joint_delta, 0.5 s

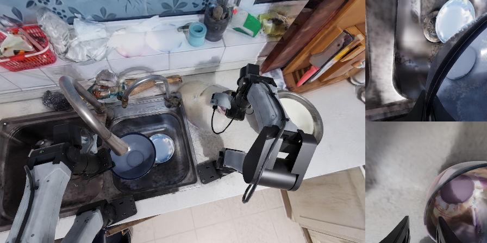R joints -31 74 48 -58 0 -84, 185 -342 251, 7 -4 -100, 79 -60 8, 31. L joints -5 66 41 -65 19 -8, 152 161 253, -4 -33 -94, 5 -94 33, 5. Camera -1 -2 907, 31 -20 -93, -37 -93 7

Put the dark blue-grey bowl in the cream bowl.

R870346482364534708501 L500493508502520505495
